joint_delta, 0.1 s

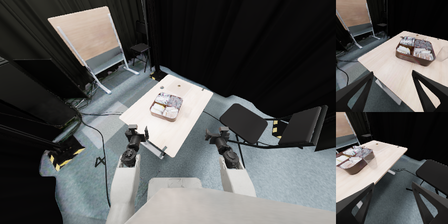R joints 32 -3 -2 125 -5 -25 -1, 439 -244 151, 93 -1 -38, -2 -100 -2, 89. L joints -30 3 3 -126 5 27 -1, 449 249 171, 93 1 -35, 2 -100 2, 89. Torso joints -380. Base. Camera 160 58 771, 57 0 -82, 0 -100 -1

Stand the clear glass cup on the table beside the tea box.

B501500503
